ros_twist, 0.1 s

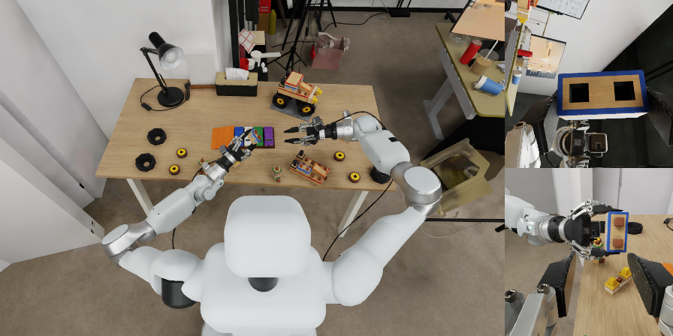R 572 -96 274, 0 98 -19, 100 0 -1, 47. L 604 34 236, 67 -69 28, 6 42 90, 63. Camera -171 20 1177, 55 2 -84, 2 -100 -1

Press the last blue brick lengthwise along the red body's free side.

right_twist: {linear: {x: 0.000, y: 0.000, z: 0.000}, angular: {x: 0.00, y: 0.00, z: 0.00}}
right_gripper: {position: 0.048}
left_twist: {linear: {x: -0.065, y: -0.125, z: 0.066}, angular: {x: -0.59, y: -0.19, z: -0.08}}
left_gripper: {position: 0.051}
